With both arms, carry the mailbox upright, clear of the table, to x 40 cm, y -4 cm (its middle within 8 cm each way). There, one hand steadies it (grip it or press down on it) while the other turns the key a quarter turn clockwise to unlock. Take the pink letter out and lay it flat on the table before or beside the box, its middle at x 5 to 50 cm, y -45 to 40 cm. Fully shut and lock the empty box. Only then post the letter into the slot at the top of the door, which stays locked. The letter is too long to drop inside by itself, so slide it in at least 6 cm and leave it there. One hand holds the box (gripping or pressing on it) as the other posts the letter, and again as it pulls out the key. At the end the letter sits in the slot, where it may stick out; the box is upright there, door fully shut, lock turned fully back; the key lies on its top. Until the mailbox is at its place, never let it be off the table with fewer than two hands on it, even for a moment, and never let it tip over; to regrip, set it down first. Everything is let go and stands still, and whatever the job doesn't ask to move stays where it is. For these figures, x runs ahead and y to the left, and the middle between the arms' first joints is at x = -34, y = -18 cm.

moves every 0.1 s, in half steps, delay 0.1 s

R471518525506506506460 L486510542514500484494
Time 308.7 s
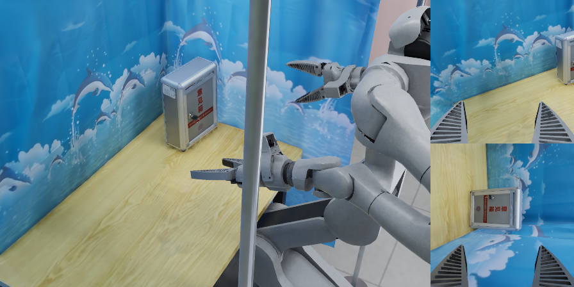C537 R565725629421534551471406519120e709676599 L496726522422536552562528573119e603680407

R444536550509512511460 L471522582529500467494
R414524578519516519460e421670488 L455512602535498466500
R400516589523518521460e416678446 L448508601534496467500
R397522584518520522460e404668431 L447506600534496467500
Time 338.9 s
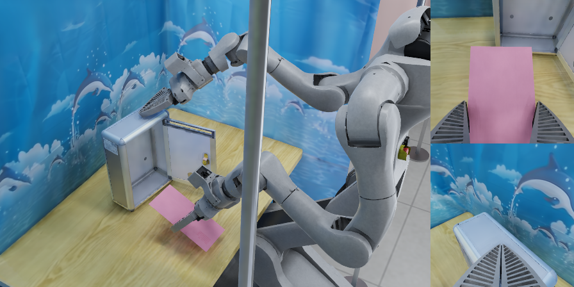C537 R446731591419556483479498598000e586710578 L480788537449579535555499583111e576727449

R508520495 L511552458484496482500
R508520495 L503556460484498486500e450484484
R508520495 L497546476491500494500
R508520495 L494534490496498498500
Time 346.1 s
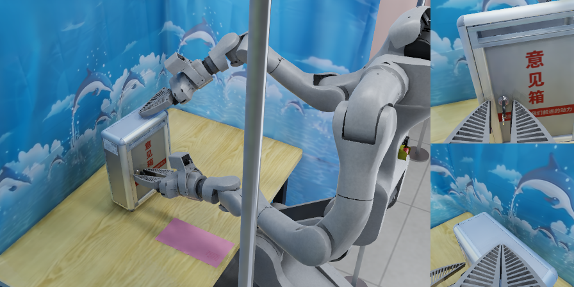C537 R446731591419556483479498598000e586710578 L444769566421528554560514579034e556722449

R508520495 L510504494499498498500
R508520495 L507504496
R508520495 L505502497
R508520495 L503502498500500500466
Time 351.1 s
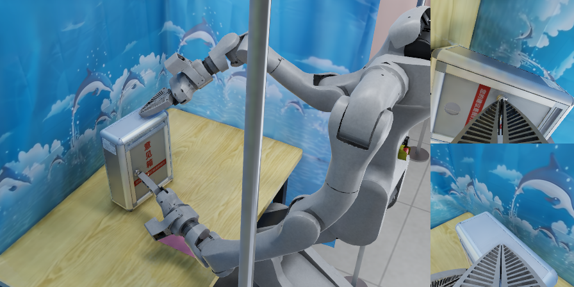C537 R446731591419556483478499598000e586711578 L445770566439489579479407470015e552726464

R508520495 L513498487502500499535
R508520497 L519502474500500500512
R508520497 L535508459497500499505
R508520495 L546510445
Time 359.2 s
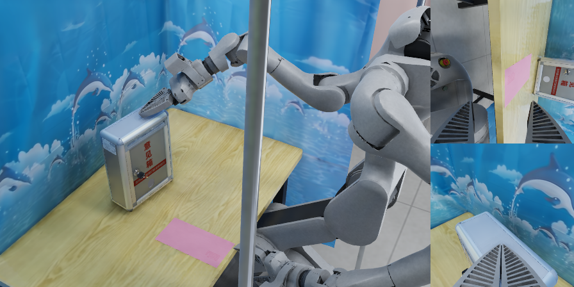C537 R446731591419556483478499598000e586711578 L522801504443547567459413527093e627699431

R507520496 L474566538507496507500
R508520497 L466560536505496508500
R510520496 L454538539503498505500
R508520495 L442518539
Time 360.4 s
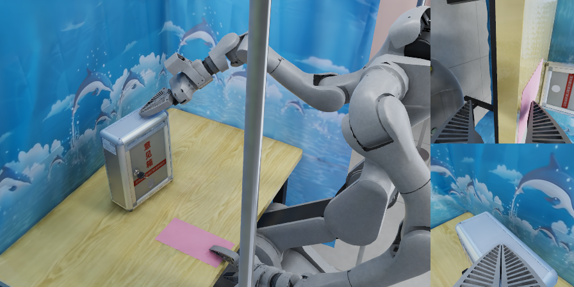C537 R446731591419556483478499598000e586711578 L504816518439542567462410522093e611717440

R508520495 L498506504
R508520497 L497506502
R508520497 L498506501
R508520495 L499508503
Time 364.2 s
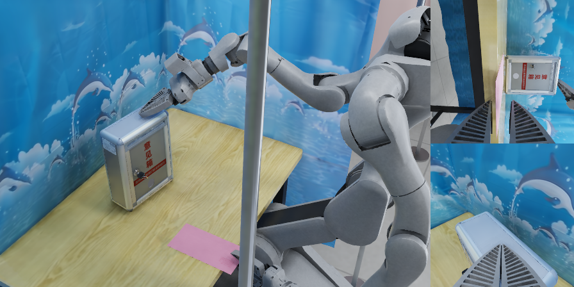C537 R446731591419556483478499598000e586711578 L515804513431505572496400503026e603720440

R508520497 L501502497500500500490
R508520495 L500500500500500500490
R508520495 L500500500500500500492
R508520497 L500500500500500500494
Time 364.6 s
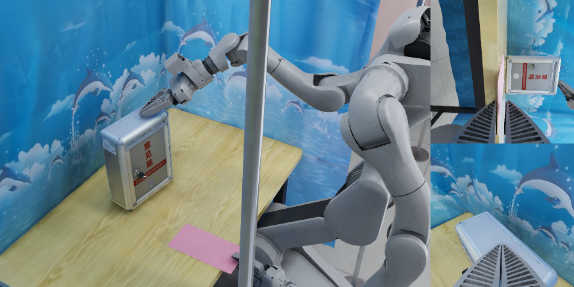C537 R446731591419556483478499598000e586711578 L515804513431505572496400503009e603720440

R508520497 L500500500500500500495
R508520495 L500500500500500500495
R508520495
R508520497
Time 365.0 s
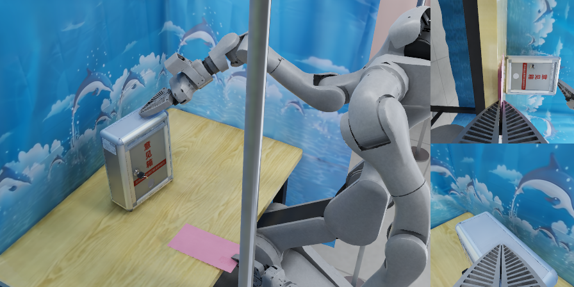C537 R446731591419556483478499598000e586711578 L515804513431505572496400503001e604719440

R508520497
R508520495 L500468500500500500505
R508520495 L500436500
R508520497 L502420506
R508520497 L501420516500502500500
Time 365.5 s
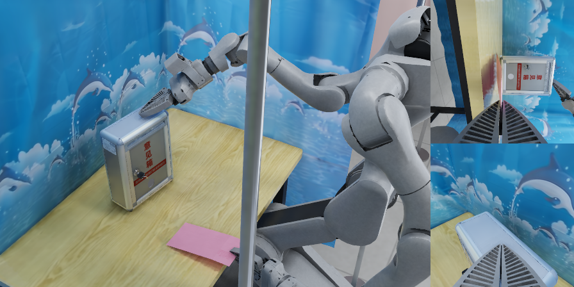C537 R446731591419556483478499598000e586711578 L514794514431504572496400503001e611715437

R508520495 L491416531501504502500
R508520495 L485412540
R508520497 L482410547501504502500
R508520497 L482410547502504503500
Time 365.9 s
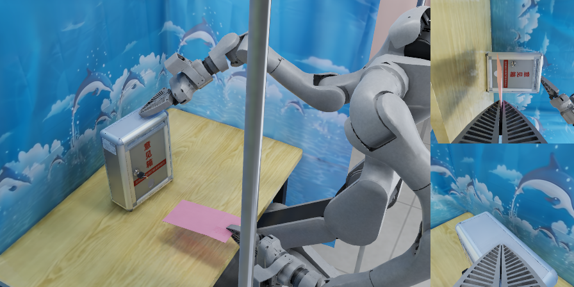C537 R446731591419556483478499598000e586711578 L511776522433503574497400502001e620709436

R508520495 L479412546502504503500
R508520495 L478412547501504502500
R508520497 L479410549501504502500
R508520497 L480410551502504503500
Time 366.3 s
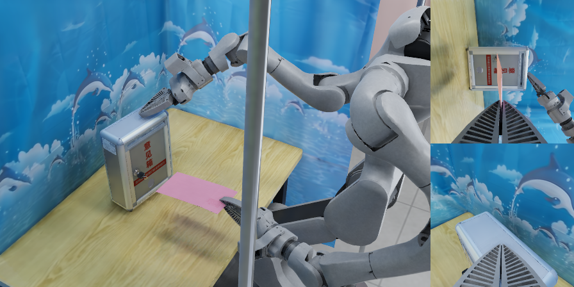C537 R446731591419556483478499598000e586711578 L505758532435501576499400501001e623706436

R508520495 L480410551502506503500
R508520495 L479410549e495500496
R508520497 L476422544501504502500
R508520497 L472438539
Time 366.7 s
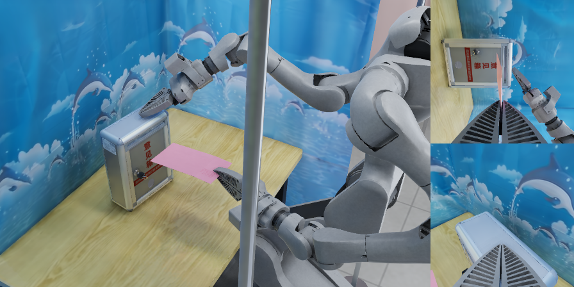C537 R446731591419556483478499598000e586711578 L502741542437500578500400500001e623707437

R508520495 L466466533
R508520495 L463484531
R508520497 L474496514
R508520497 L488498503
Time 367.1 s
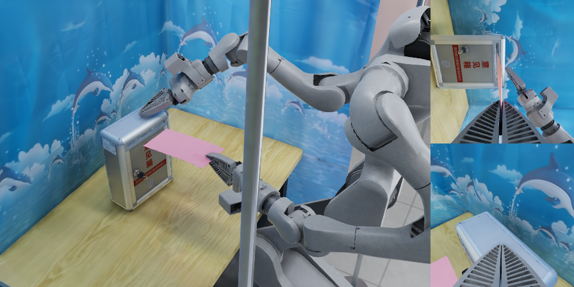C537 R446731591419556483478499598000e586711578 L496736548438499578501400500001e620710438

R508520495 L494500499
R508520495 L496500498
R508520497 L496500498
R508520497 L496500498
R508520495
R508520495
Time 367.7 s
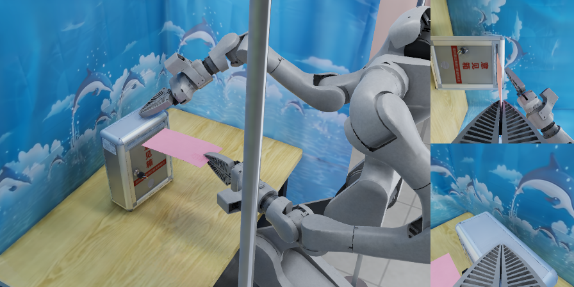C537 R446731591419556483478499598000e586711578 L496736547437499578501400500001e618712439

R508520497
R508520497
R508520495 L485500507501502502500
R508520495 L471498514501506502500
R508520497 L467500519
R508520497 L470498524
R508520495 L469498526499504498500
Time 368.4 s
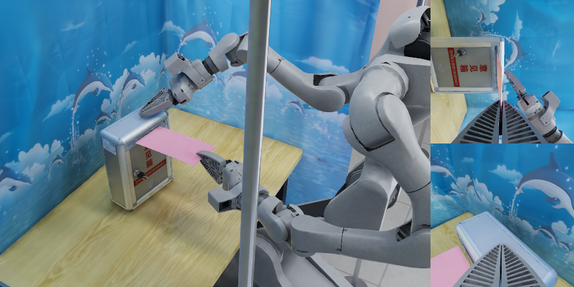C537 R446731591419556483478499598000e586711578 L489736550439499579501400500001e612715440

R508520495 L469496526
R508520497 L465484531492502491500
R508520497 L462474533487500482500
R508520495 L458458534485500481500
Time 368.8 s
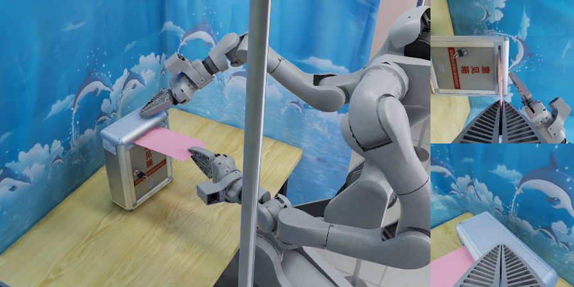C537 R446731591419556483478499598000e586711578 L482735556440509580493400506001e605720443

R508520495 L455460533484500479500
R508520497 L453460534483500480500
R508520497 L451462535483500480500
R508520495 L454470532486500485500
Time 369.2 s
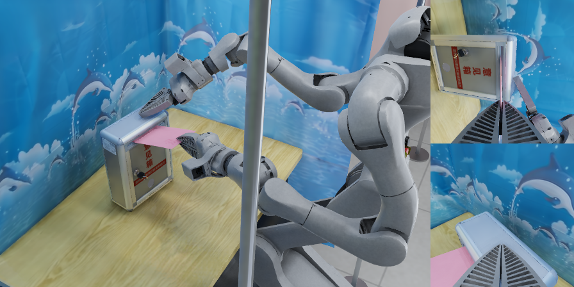C537 R446731591419556483478499598000e586711578 L474731563444530577475405519001e592726450

R508520495 L456476528490500488500
R508520497 L462488526491500489500e408504508
R508520497 L464492525492500491500e408494497
R508520495 L475498509494498494500
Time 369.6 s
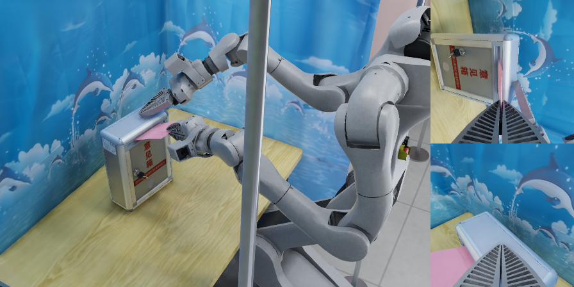C537 R446731591419556483478499598000e586711578 L467729568448540575467409526001e576729455

R508520495 L487494501
R508520497
R508520497
R508520495
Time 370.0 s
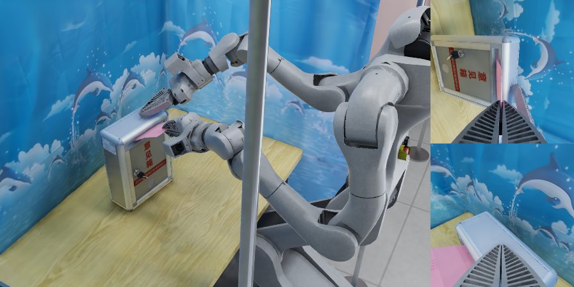C537 R446731591419556483478499598000e586711578 L466728569447541574466410526001e571728455

R508520495
R508520497
R508520497
R508520495 L500502500500500500540
R508520495 L500502500500500500540
R508520497 L498502494499502503540e483484461
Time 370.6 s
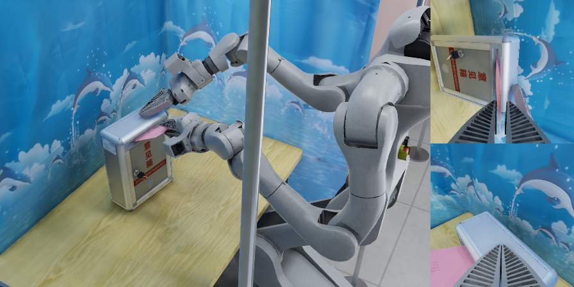C537 R446731591419556483478499598000e586711578 L466728569447541574466410526035e570728453

R508520497 L498502489499502503527e479478447
R508520495 L494512468500504507516
R508520495 L492514453502508511506
R508520497 L488528436502510515500e519458414
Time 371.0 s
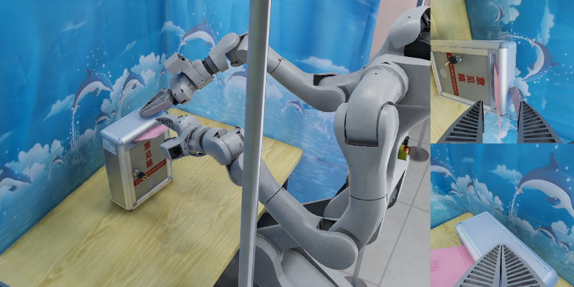C537 R446731591419556483478499598000e586711578 L463728563447537576472407525061e570723443

R508520497 L488536429505512518500e520452416
R508520495 L486564433510510515500
R508520495 L487580446515508512500
R508520497 L483598459521502508500
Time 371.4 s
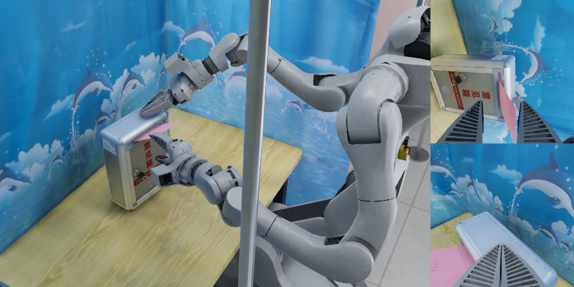C537 R446731591419556483478499598000e586711578 L458737550447523582485403518061e573718434

R508520497 L479606471527500505500
R508520495 L479606490531496500509
R508520495 L476596503535494499509
R508520497 L477592517537492495505
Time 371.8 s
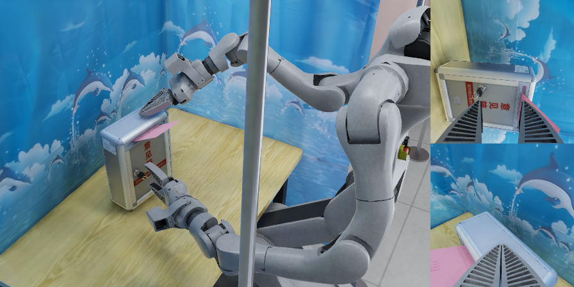C537 R446731591419556483478499598000e586711578 L454756547445507583488401501066e570720437

R508520497 L474588523538490493500
R508520495 L480546517524494497500
R508520495 L487506506509498499500
R508520497 L495490503
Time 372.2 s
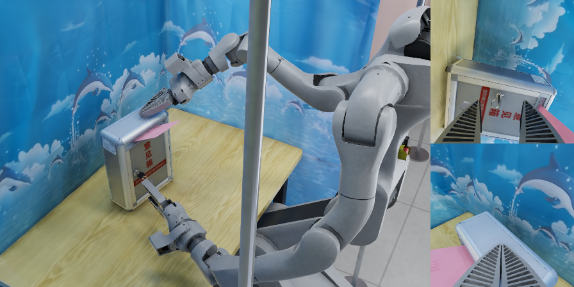C537 R446731591419556483478499598000e586711578 L450770550441493581486403481068e559723448

R508520497 L501496502
R508520495 L503496501
R510520496 L503498501
R508520497
R507520496
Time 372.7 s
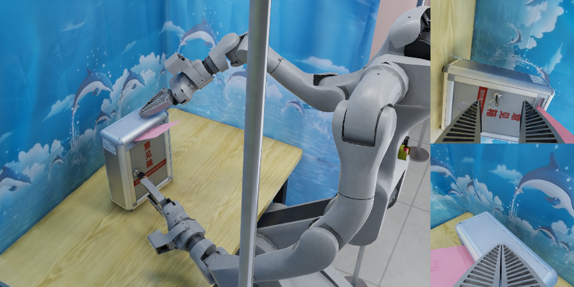C537 R446731591419556483478499598000e586711578 L451770550441492581486403481068e558723449

R508520495
R510520496
R508520497 L487500517500500500460
R507520496 L475500535500500500460
R508520495 L468500544500498500471
R510520496 L470500538
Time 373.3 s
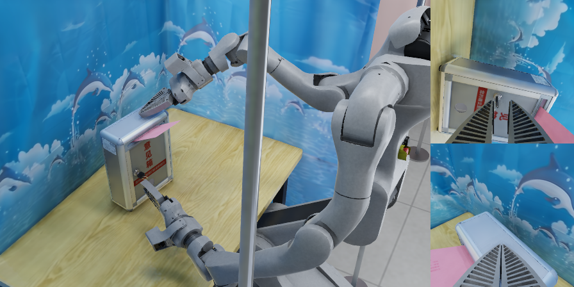C537 R446731591419556483478499598000e586711578 L447769555441492581486403480023e555723452

R508520497 L481502526
R508520497 L489504524
R508520495 L493504526
R508520495 L494502520
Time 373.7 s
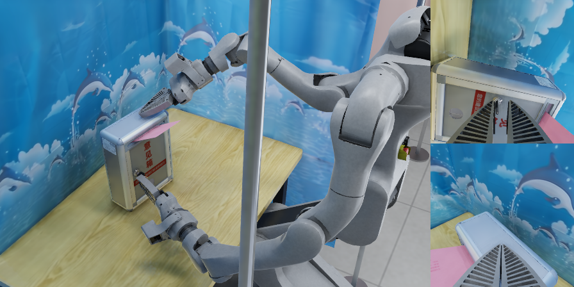C537 R446731591419556483478499598000e586711578 L445769561441492580486403480021e552724456

R508520497 L498504515
R508520497 L501506516
R508520495 L502506518
R508520495 L500504512
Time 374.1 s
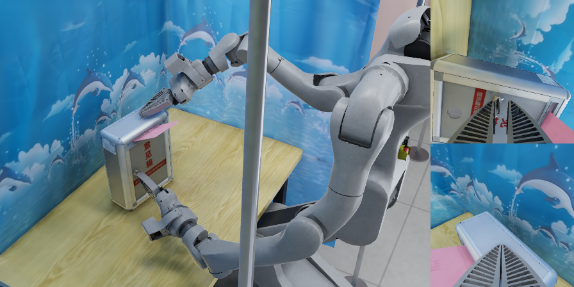C537 R446731591419556483478499598000e586711578 L445769563441492580486403480021e552724458

R508520495 L500504512
R508520495 L501504513
R508520495 L501504513
R508520495 L501504509
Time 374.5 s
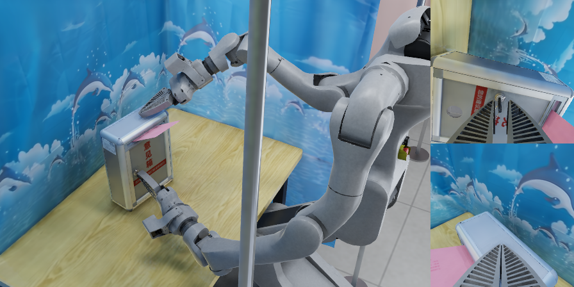C537 R446731591419556483478499598000e586711578 L445770565441492580486403480021e552725459

R508520495 L499502506498500501479
R508520495 L499502503498500501479
R508520495
R508520495
